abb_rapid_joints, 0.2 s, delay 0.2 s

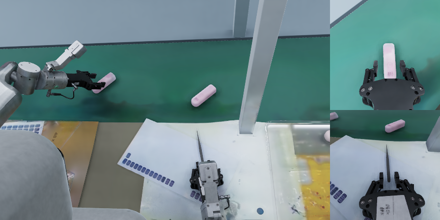R joints 32 63 -107 -121 44 -26 -64, 322 -172 16, 91 17 -38, 19 -98 1, 25. L joints -55 38 64 -58 -44 28 -32, 624 211 33, 53 -48 -70, -67 -74 0, 51. Camera 4 -198 830, 52 16 -84, 9 -99 -13
T_ROB_R: MoveAbsJ [31.9,63.2,-107.4,-121.0,43.6,-25.9,-64.5], vmax, fine, tool0;
T_ROB_R: g_MoveTo 25.2;
T_ROB_L: MoveAbsJ [-55.0,38.2,63.6,-58.3,-43.7,28.0,-31.6], vmax, fine, tool0;
T_ROB_L: g_MoveTo 50.7;

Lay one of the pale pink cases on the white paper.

T_ROB_R: MoveAbsJ [33.1,66.1,-107.1,-125.1,44.1,-24.3,-64.3], vmax, fine, tool0;
T_ROB_R: g_MoveTo 26.2;
T_ROB_L: MoveAbsJ [-54.6,34.0,64.5,-52.8,-42.9,26.0,-31.0], vmax, fine, tool0;
T_ROB_L: g_MoveTo 14.3;
